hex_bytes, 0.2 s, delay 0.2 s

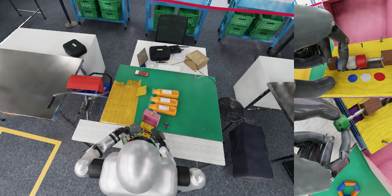R 95 1283 434, -66 66 37, 46 -3 89, 17, tips 21 109 110, 9 127 137, -4 97 79, -24 102 82, -45 98 76. L -31 1282 465, 39 91 14, -86 41 -30, 14, tips 6 -110 109, -3 -124 139, -11 -95 78, -31 -98 78, -52 -94 71. Camera 1341, 2 84 54, 100 -3 0

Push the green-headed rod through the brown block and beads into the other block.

820806828800800800FFF8008008008008008008008008008008008008008008007FE80A807800800800E15800800800800800800800800800800800800800800800
